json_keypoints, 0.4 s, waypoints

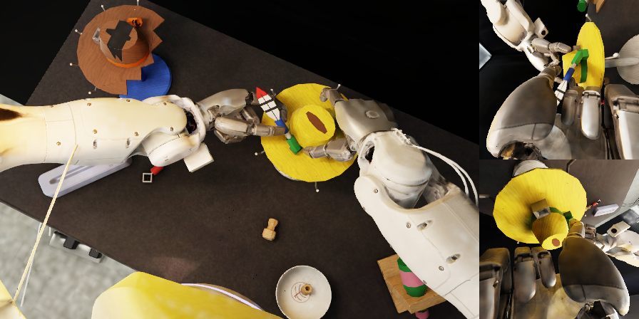R 520 0 202, -4 34 -94, -100 -9 1, 92, tips -56 -42 196, -59 -151 200, -22 -78 100, -2 -81 93, 16 -87 81. L 486 72 217, 7 -99 -12, 76 13 -64, 30, tips -44 76 191, -42 117 196, -20 79 100, 0 81 94, 18 85 83. Camera 246 37 955, 20 10 -98, 45 -90 0
{"right": {"points": [524.3, -40.0, 315.0, 576.0, 5.3, 201.7, 464.0, -4.7, 202.4], "thumb": [-56.3, -42.2, 195.8], "index": [-59.0, -151.2, 199.7], "middle": [-21.8, -78.0, 99.6], "ring": [-1.6, -80.8, 92.9], "little": [16.2, -87.5, 81.2]}, "left": {"points": [478.0, 191.2, 231.5, 505.3, 75.7, 200.9, 467.6, 69.1, 232.7], "thumb": [-44.3, 75.8, 190.8], "index": [-41.8, 117.3, 196.0], "middle": [-19.6, 78.7, 100.3], "ring": [-0.1, 80.6, 93.7], "little": [18.3, 85.1, 82.7]}}

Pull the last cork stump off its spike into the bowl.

{"right": {"points": [526.7, -65.9, 349.6, 579.8, -19.5, 236.8, 465.5, -29.8, 237.1], "thumb": [-56.2, -42.4, 195.9], "index": [-58.9, -151.0, 199.8], "middle": [-21.8, -78.1, 99.5], "ring": [-1.6, -80.8, 93.0]}, "left": {"points": [472.0, 262.4, 255.9, 500.6, 147.2, 224.6, 461.2, 140.1, 257.8], "thumb": [-43.9, 76.6, 190.6], "index": [-41.5, 116.6, 195.7]}}
